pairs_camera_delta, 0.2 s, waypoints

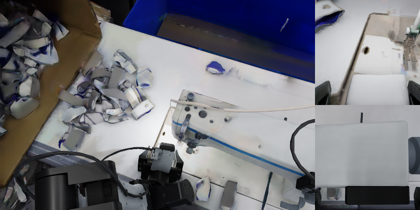R 362 123 498, 16 -1 99, 94 31 -15, 98. L 14 146 812, 12 -59 80, 99 15 -3, 82. Camera 812, 0 -43 -90

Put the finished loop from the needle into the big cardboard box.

R: position x=+0 y=+0 z=+0 grip=+1 | L: position x=+9 y=+2 z=+3 rotation rx=-1.2 ry=+1.8 rz=+1.0 grip=-8
